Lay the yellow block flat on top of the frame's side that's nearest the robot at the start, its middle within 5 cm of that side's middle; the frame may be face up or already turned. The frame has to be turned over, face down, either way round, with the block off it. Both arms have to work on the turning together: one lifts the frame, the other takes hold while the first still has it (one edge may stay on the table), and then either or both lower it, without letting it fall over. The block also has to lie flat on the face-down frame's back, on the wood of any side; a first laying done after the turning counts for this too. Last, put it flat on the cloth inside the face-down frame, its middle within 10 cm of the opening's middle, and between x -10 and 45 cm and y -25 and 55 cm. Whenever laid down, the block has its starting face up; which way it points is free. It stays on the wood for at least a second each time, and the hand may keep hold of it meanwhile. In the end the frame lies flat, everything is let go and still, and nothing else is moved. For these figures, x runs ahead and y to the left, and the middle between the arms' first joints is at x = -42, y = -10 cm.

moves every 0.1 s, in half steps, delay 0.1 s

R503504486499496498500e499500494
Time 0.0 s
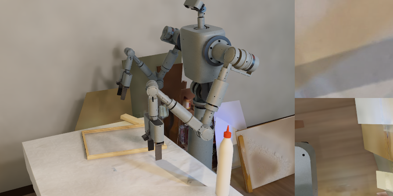C520 R454700787476597491468501595088e522688827 L509699586504600500466501594088e570677601

R513518449499484494500e498504473
R528528396497468488500e492506446
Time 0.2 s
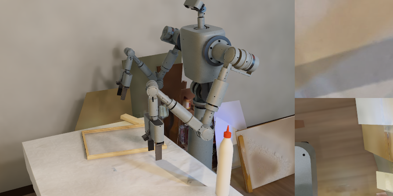C520 R455700785477597490465501594088e521688826 L509699586504600500466501594088e570677601

R546534347495454484500e488504420
R565532316496442486500e490502403
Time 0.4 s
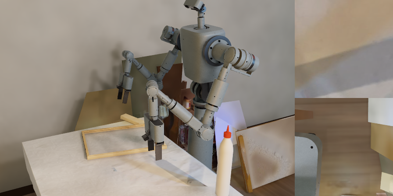C520 R460705767486598485448506585088e520689817 L509699586504600500466501594088e570677601

R586526297499432487500e488494390
R606518287502424487500e487486379
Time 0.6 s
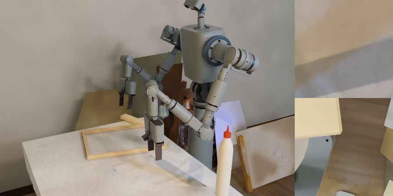C520 R466707751493598482433508574088e519688808 L509699586504600500466501594088e570677601

R623510295503418493500e489478375
R630504314506418499500e495472381
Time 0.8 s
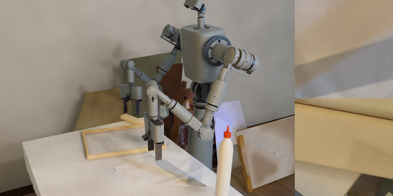C520 R478709728502598483414510551088e517687795 L509699586504600500466501594088e570677601

R629500340511422503500e497464384
R618498371512428509500e500462397
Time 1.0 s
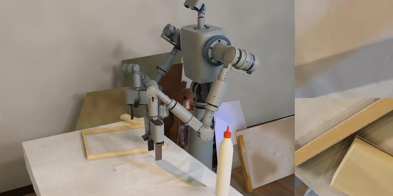C520 R492709709506599487403509523088e516683783 L509699586504600500466501594088e570677601

R603498401512436512500e503462414
R582500428512448512500e504466430
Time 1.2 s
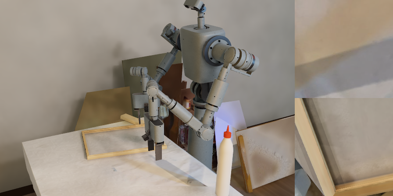C520 R504709697505600494400505497088e516679773 L509699586504600500466501594088e570677601

R558502453511464510500e506474449
R534502475506480506500e505484471
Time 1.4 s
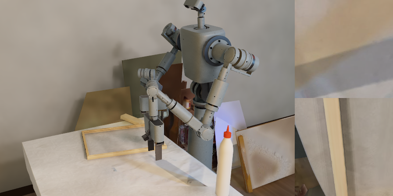C520 R512709690502600499402501479088e516676766 L509699586504600500466501594088e570677601

R511502491501494502500e503496493
R503502498
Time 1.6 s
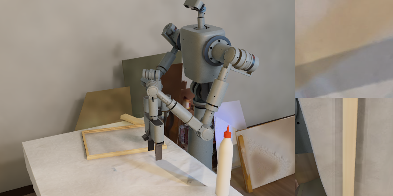C520 R515709688500600500404500473088e517674763 L509699586504600500466501594088e570677601

hold
hold
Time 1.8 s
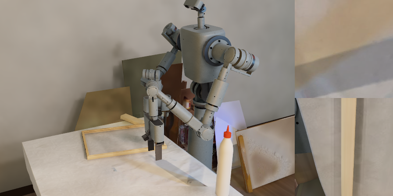C520 R515709688500600500404500473088e517674763 L509699586504600500466501594088e570677601

hold
R496510505499500498488
R489520509500500500488
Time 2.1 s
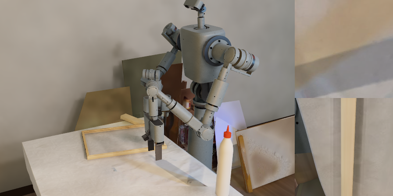C520 R514709688500600500404500473084e517674763 L509699586504600500466501594088e570677601

R491526508500500500483
R494526506500500500485e483504518
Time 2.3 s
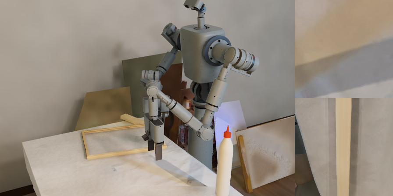C520 R513711688499600499404499473073e516675765 L509699586504600500466501594088e570677601

R497528507502500499482e482502516
R498528504502500499485
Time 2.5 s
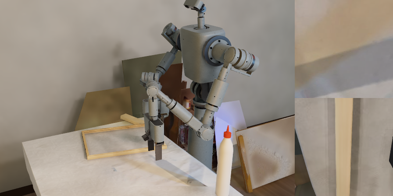C520 R513714689500600500404499473060e515676766 L509699586504600500466501594088e570677601

R498526501500500500482
R498526501500500500485
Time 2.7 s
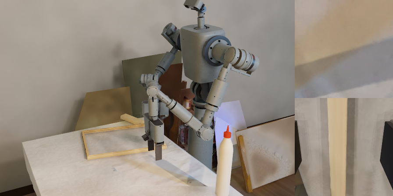C520 R512717689499600500404499473048e514676767 L509699586504600500466501594088e570677601

R501522502500500500487
R501518502500500500490e485500509
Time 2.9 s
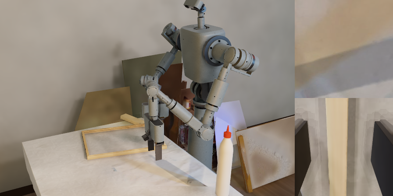C520 R512719689499600500404499473037e514677768 L509699586504600500466501594088e570677601

R501510502500500500466e484496505
R497502502500500500468 Le496502509
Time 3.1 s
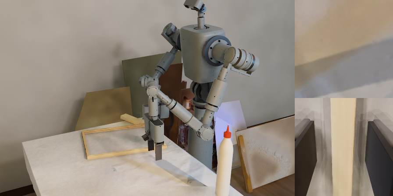C520 R513721689500600500404500473023e513677769 L509699586504600500466501594088e570677601

R500502500500502500486 Le496502509
R500502500500502500489
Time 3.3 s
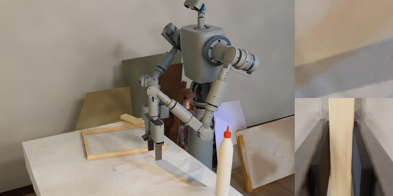C520 R513722689500600500404500473012e513677770 L509699586504600500466501594088e570677602

R500500500502500499489
R501500502502500499489
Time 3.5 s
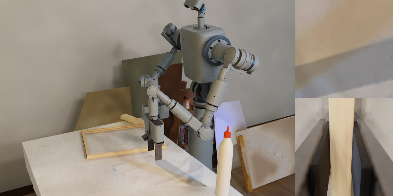C520 R513722689500600500404500473012e513677770 L509699586504600500466501594088e570677602

R502488499 L495500510506510501500
R500478500 L490500522510520505500
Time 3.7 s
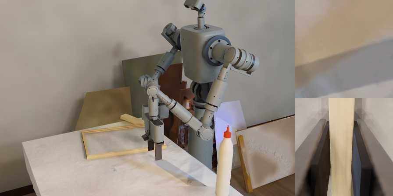C520 R513721690500600501404500473012e513676769 L509699587503600502469499595088e570677602

R500474500 L490500525511520507500
R499472498 L491502524513520506500
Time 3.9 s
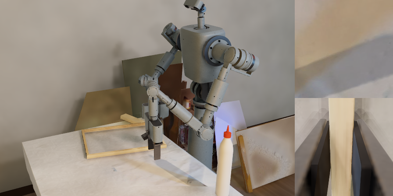C520 R513719690500600501404500473012e512676769 L508699589502600505474496597088e570678602

R498472497e475486494 L490502525513522506500
R496472498497500499490e474484495 L490500525511520507500
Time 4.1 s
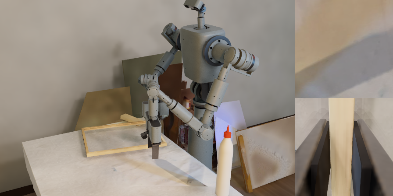C520 R513716690500600501403500474012e511675768 L507699592500600510483490598088e570678602

R491472496493498500490 L490500525512520509495
R491474496489500497490 L490500525512522509495
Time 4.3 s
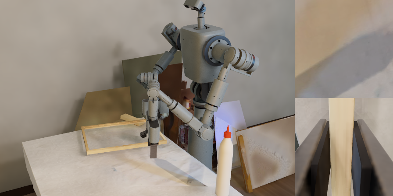C520 R513713689501600499404500473012e509674768 L506699595498599515491485598087e570678603

R490474495485500495490 L491498524511522510500
R489476493482500494490 L491498524511520510500
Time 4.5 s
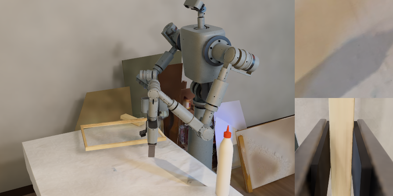C520 R511710688501600494404500473012e508674769 L504699598496598520500480598084e571678603

R486478492482500494490 L490500525511520510500e498504513
R484480493482500494490e478504530 L489500523511520510500e497504514
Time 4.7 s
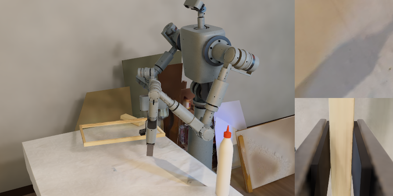C520 R510707687504599485404500473012e506675773 L503699601494597525511476596084e571679604

R483482492481500495490e477504535 L490498525511520510494
R481484493481500495490 L491496524509520511494
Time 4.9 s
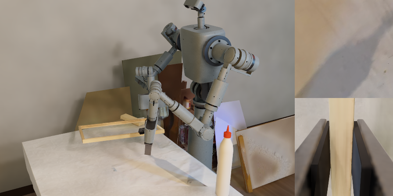C520 R509705686506598480404500473012e505676775 L502698603492595529517473595083e571679605

R479484492480498494490 L490496525510520513500
R479484492479498492490 L490496525510518513500
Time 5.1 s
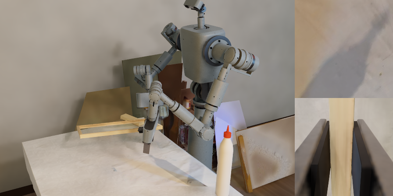C520 R506703685507596472404499473012e504677779 L501698606491594533526470592080e571679605

R480484491479500492490 L491496524510518513500
R480486491479500492490 L491496524510520513500
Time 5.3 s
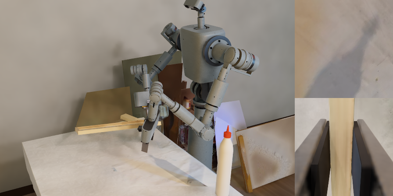C520 R504701684510593464404500472012e504678783 L500698609489592537534468589079e572679605

R480488491477498493490 L490496522508518514495
R480488491477498493490 L490494522509518515495
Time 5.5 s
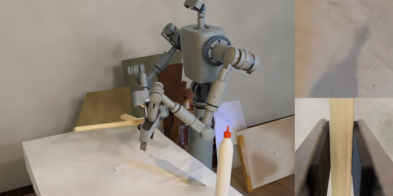C520 R502700682513589456404500472012e505680787 L499697612487590542542467584078e572680605

R478486490477500493490 L491492524509518515500
R480488491477500493490 L490492522508518514500
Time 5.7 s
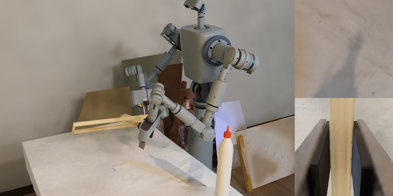C520 R500698681515584448404500472012e506682791 L498696614485587546550466580076e573680606

R480488491476498491490 L490492522509518515500
R480488491476498491490 L490490522509518515500
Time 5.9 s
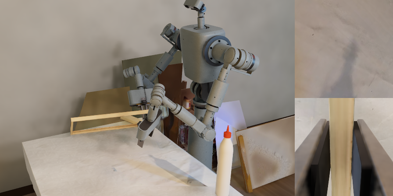C520 R498696679518578440404500471012e508683795 L497695617483585550558467575075e574680606

R480488491476498491490 L492490521508516516494
R480486491474498492490 L490488522508516516494e499504514
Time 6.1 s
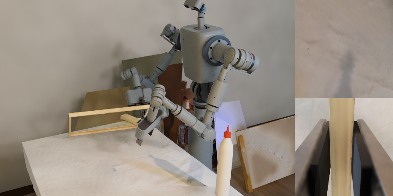C520 R496694678521571433404500471012e510685798 L496694620482582555564468569074e574681606

R479486492473498491490 L490488522508516516500e498504515
R481488493475498490490 L490486522509516518500
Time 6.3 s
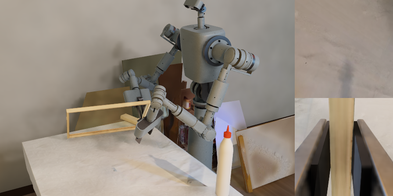C520 R494692677523563426405500470012e512686801 L495693622480579558571470564071e574681608

R479484489473498491490 L492486521509516518500
R480486491474498492490 L493484519507516519500
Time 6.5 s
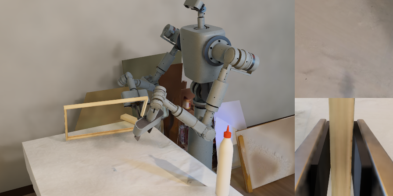C520 R492691676526554420405500469012e515687803 L493691625479575562577473559070e574681608

R482484490473498491490 L493484519507514519495
R482484490470498490490 L493484519507514519495
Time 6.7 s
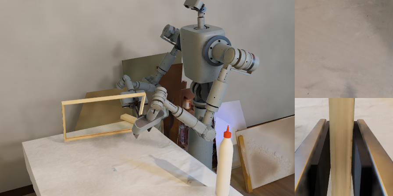C520 R490689675528545415405500468012e517688804 L493689627477572566582478553069e574681609

R482482490470498490490 L493482519507514519500
R482484490473498491490 L492480517507514519500
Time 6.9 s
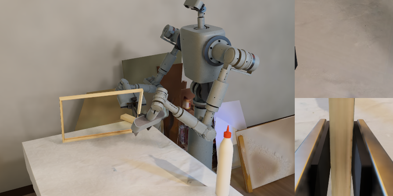C520 R488687674530534411405500468012e520689804 L492687629476568569586482548067e575682609

R482482490472498489490 L493480516508514521500
R485480491470498490490 L493480516508512521500
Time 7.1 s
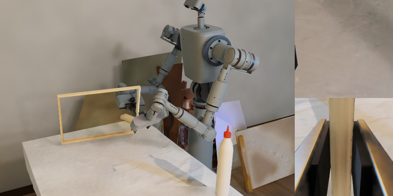C520 R486685673532523408406500467012e522689802 L491685631475564572590488542066e575682609

R485480491470498490490 L492480514507512519494
R485476491469498488490 L492480514506512522494
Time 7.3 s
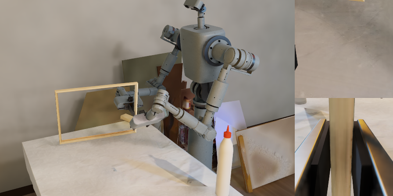C520 R484682672533511406406500466012e524689800 L490683633473560576592494538065e575682610

R491490494484498493490 L497488507503506512500
R498500497
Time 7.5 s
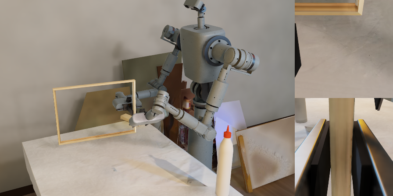C520 R483681671534501406406501466012e525689797 L490681634472556578594500534062e575682610

hold
hold
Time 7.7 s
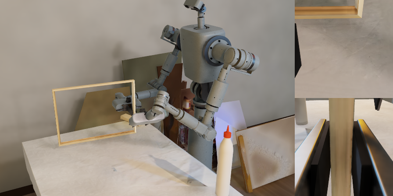C520 R482681671534501406406501466012e525689797 L490680634472556578594500534061e575682610

hold
hold
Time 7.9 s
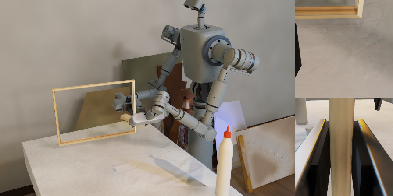C520 R482681671534500406406501466012e525689796 L490680634472556578594500534061e575682610

hold
L492492547520502506500e504510537
L478464640563506522500e517526619
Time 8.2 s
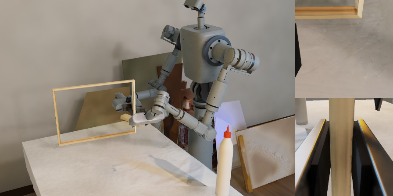C520 R482681671535500406406501465012e525689796 L489680636472553580594500534061e575683613

L472434684594502531500e528528678
L480438632579494522500e526514649
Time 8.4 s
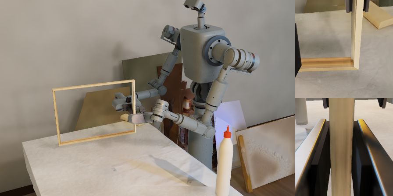C520 R482681671535500406406501465012e525689796 L486674653469526591595501532061e577685626

L492474552535496507500e514502569
L499496510
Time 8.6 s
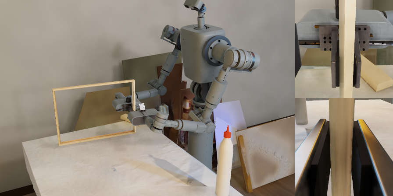C520 R482681671535500406406501465012e525689796 L485669665467501594594498533061e580687640

hold
hold
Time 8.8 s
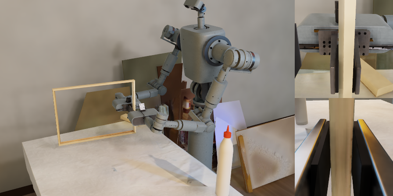C520 R482681671535500406406501465012e525689796 L485669665467501594594498533061e580687641

hold
L495500508500500500494
L492500517499500503494
L492500521499500503493e523510476
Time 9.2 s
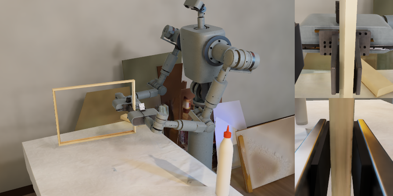C520 R482681671535500406406501465012e525689796 L484669665466501594594498534057e580687640

L493500523500500500494e529514463
L496506521499500498492
